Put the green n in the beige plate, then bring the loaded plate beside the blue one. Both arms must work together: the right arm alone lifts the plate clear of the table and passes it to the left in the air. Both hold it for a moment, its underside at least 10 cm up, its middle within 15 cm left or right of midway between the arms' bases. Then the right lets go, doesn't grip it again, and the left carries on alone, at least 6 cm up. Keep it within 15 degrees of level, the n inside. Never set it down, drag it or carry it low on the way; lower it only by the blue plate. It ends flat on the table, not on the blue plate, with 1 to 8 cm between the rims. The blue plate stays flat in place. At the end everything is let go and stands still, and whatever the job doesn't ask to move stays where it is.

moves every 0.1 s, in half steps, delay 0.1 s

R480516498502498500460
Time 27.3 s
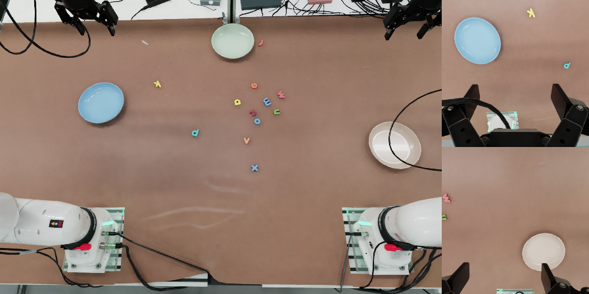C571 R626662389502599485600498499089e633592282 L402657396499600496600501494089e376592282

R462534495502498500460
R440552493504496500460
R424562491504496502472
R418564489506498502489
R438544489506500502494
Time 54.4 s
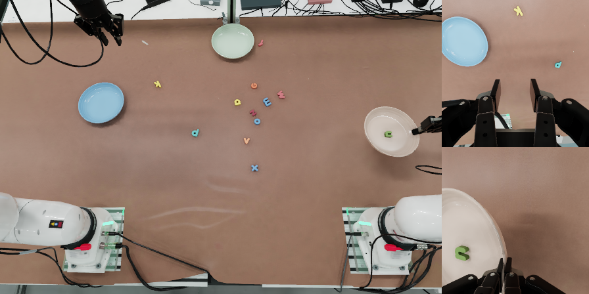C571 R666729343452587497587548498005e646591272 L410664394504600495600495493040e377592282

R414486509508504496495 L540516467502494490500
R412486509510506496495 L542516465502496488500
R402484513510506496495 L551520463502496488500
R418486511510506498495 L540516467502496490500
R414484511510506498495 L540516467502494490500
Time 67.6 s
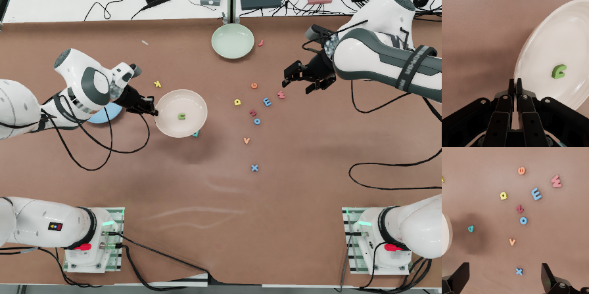C571 R550687365458591499591542497089e632589265 L429721362548588498588452500005e378590272

R506498496 L428488489
L424488487
L418490485504504502495
R500502504 L404492485504504502495
R498502504 L424492485504504504495
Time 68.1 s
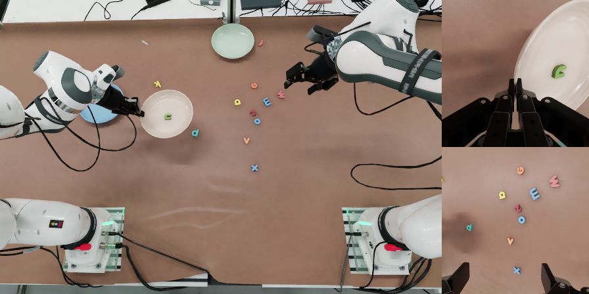C571 R552687364459591500591541498089e633589263 L416721361549587499587451501005e375590269

R498502504 L420492485502504504495
R498502504 L418492485502506504495
R498502504 L406492485502506504495
R498502504 L426492487504504502495
R496502504 L428508487504504502495
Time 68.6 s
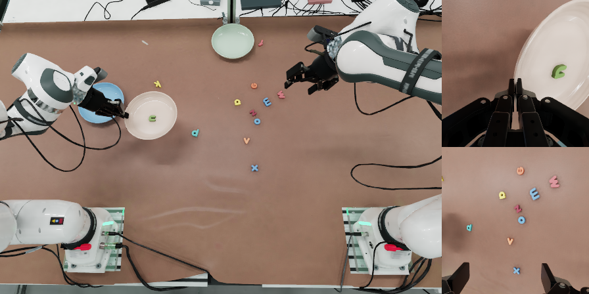C571 R552687364459591500591541498089e633589263 L401722360549587499587451501005e373589268

R496502504 L428524485504506504495
R496502504 L420538483502506504495
R496502504 L432562487502506504495
R496502504 L446584493500504504495
R496502504 L462602499500504506495
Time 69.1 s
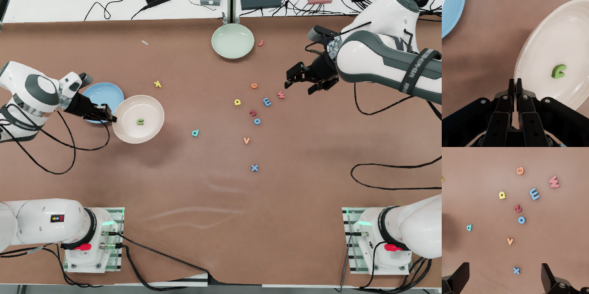C571 R552687364459591500591541498089e633589263 L389726358550587500587450500005e371590270

R496502504 L478612506
R496502504 L488616510
R496502504 L494604512
R496502504 L498586516
R496500502 L502572520
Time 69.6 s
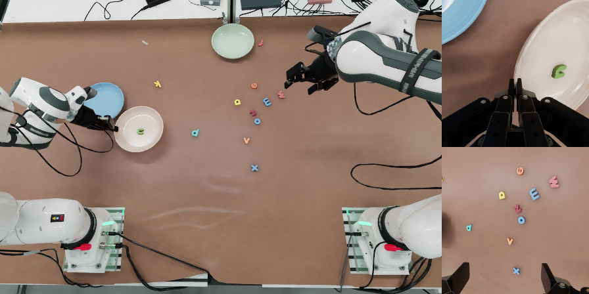C571 R552687364459591500591541498089e632589264 L385744355549587499587451500005e370592284

L502558522
R496498502 L502550520
R496496500 L502536518
R496498500 L502524516
L502516516
